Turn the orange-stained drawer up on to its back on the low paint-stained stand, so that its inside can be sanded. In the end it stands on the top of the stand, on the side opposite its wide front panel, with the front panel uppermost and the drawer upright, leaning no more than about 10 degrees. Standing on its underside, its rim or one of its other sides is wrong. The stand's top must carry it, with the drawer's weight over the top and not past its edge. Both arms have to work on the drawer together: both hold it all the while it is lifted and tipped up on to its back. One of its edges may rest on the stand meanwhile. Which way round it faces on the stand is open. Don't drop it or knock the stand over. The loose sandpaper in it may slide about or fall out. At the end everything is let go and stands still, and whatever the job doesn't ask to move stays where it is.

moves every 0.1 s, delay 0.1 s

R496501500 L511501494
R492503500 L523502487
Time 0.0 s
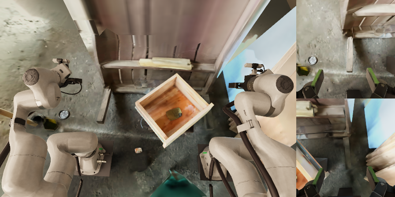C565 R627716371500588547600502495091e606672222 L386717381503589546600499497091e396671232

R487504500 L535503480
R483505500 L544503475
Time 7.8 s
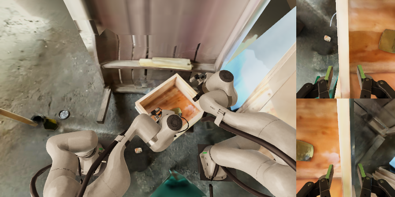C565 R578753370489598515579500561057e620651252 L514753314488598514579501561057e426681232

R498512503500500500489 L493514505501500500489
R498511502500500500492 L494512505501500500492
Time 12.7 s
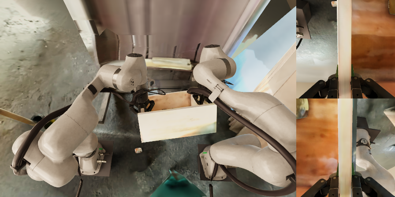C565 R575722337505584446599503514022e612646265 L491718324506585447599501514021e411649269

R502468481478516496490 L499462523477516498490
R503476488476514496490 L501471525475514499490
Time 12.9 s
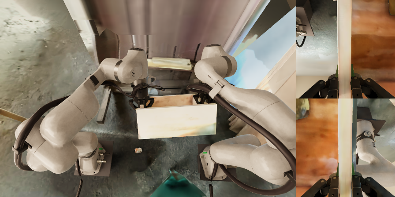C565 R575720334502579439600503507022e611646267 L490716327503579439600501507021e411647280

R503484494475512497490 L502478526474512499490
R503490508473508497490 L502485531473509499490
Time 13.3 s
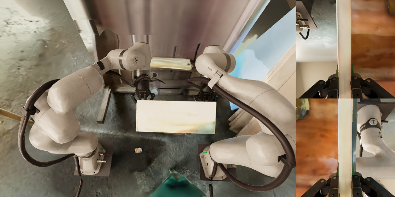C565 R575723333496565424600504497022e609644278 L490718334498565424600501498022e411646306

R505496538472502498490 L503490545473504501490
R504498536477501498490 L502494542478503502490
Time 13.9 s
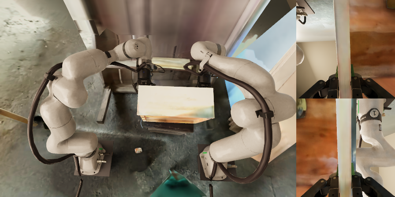C565 R576725346494541409600503495022e604648309 L491719350497538407600499497022e410660339

R502512514489500497490 L499507519492503502490
R502514511490500497490 L499508516494503502490
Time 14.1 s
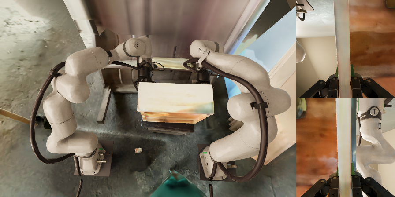C565 R576726350494535407600503494022e603651315 L492720354498532405600499497022e410664345

R502515510491500497490 L499509514494503502490
R502516508491500497490 L499509512495503502490
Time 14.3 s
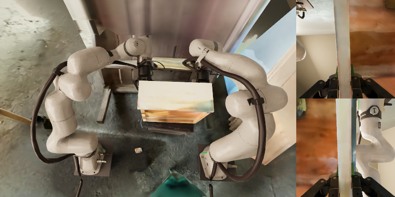C565 R576727351494532406600503494022e603652319 L492720356497529404600499497022e411667348

R502516507492500497490 L499510511496503502490
R501517506493500497490 L499511510496503502490
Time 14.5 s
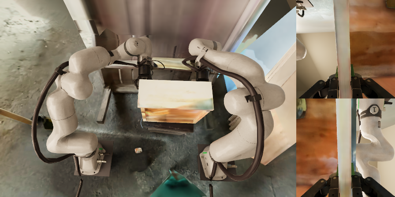C565 R576727353494530405600503494022e603654321 L492721358497526404600499497022e411670350

R501518505493500497490 L498511509497503502490
R501519505493500497490 L498512509497503502490
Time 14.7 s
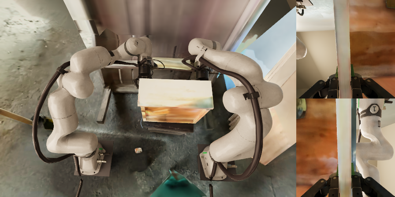C565 R576728354494527404600503494022e602655324 L492721359497524403600499497022e411672352

R501518503494499497490 L498512506498503501490
R501517501495499497490 L498511504499503501490
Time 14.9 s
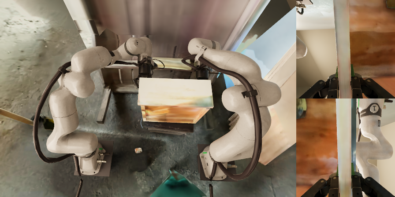C565 R576728355494525404600503494022e602656326 L492722360497522403600499497022e412673354

R501517499496499497490 L498510502500503501490
R501516498497500497490 L498509501501503501490
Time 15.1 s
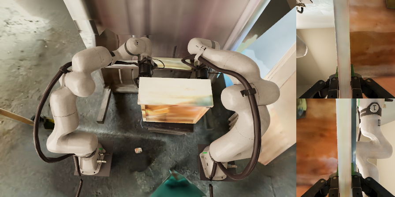C565 R576728356494524403600503494022e602657327 L492722361497521402600499497022e412675355

R501515497498500497490 L498509500502503501490
R501515497498500497490 L498508500502503501490
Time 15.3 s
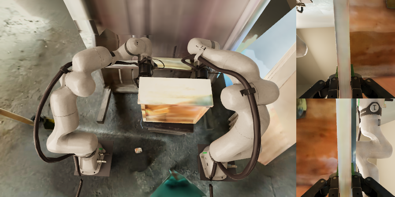C565 R576728356494523403600503494022e602657327 L492722361497520402600499497022e412675355

R501515497498500497490 L498508500502503501490
R501515497498500497490 L498508500502503501490
R501515497498500497490 L498508500502503501490
R501507498498500497515 L499504500502503501514
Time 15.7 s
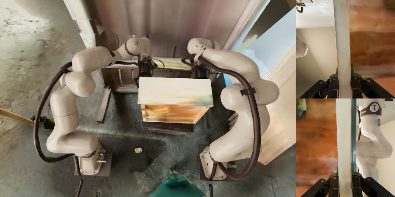C565 R576728356494523403600503494022e602657328 L492722361497520402600499497022e412675355

R500500500498500497515 L500500500502503501514
R500500500498500497533 L500500500502503501532
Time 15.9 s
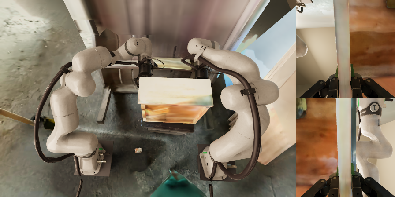C565 R576729356494523403600503494025e602657328 L492722361497520402600499497025e412675355

R501499500498499497526 L499500500502503501526
R501498500499499497516 L499500501502503501517
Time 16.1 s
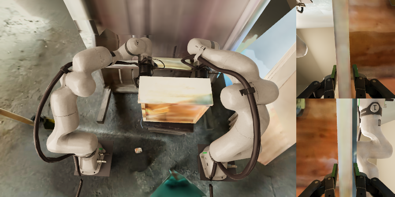C565 R576729356494523403600503494043e602658328 L492722361497520402600499497042e412675355

R501497500499500497506 L498500501502503501508
R502497500499500497500 L498500502502503501500
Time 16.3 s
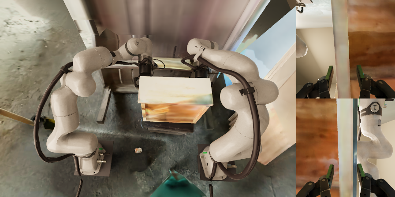C565 R576729356494523403600503494055e602658328 L492722361497520402600499497054e412675355

R502497500499500497500 L497500501502503501500
R502497500499500497500 L497500501502503501500
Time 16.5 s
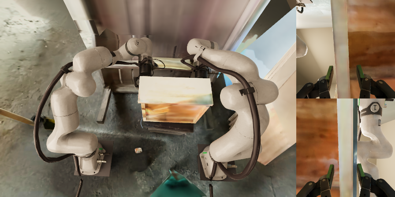C565 R576729356494523403600503494054e602658328 L493722361497520402600499497054e413675355

R502497500499500497500 L497500501502503501500
R502497500499500497500 L497500501502503501500
R502497500499500497500 L497500501502503501500
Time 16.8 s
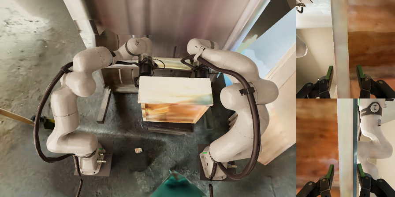C565 R576729356494523403600503494054e602658328 L493722361497521402600499497054e413675355

R502497500499500497500 L496499501501503501500
R502497500499500497500 L495499500
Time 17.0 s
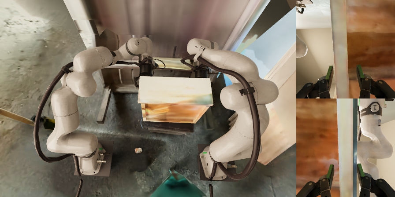C565 R576729356494523403600502494054e602658328 L493723361496521402600500496054e413676355

R502497500 L496499500
R503496505504499498508 L496499506505501500508
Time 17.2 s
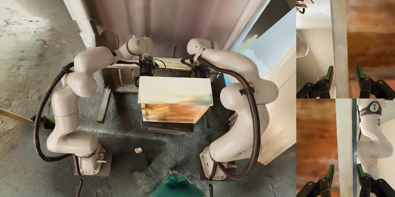C565 R576729356494523403600501494054e602658328 L493722361495521402600500495054e414676355

R503495510508499498508 L496498511509501500508
R504493519515499498510 L497495519516501499510
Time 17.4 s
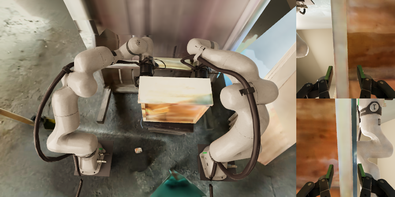C565 R576729356494523403600501494060e602658328 L493723362495523403600500495059e414676355

R505492525522499497500 L499492525521501498500
R507490529527499496509 L500488528526501498509
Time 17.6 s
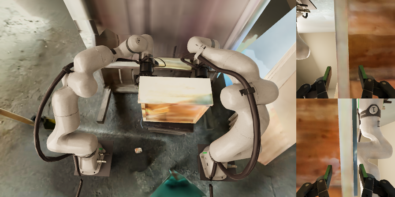C565 R576728359493529404600501493065e602657327 L492722365495529405600500495064e415675355

R507487528527499496505 L501487528527500498505
R507489520522499497500 L501489520521500498500
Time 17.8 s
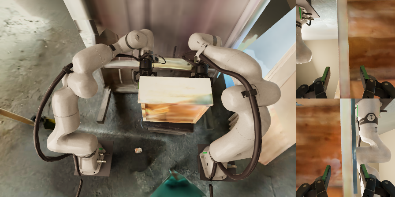C565 R576727364493540409600501493070e602656325 L492721369494540409600500494069e415674353

R506489520521499497505 L501489520520500498505
R507491521521499496505 L501490522521500498505
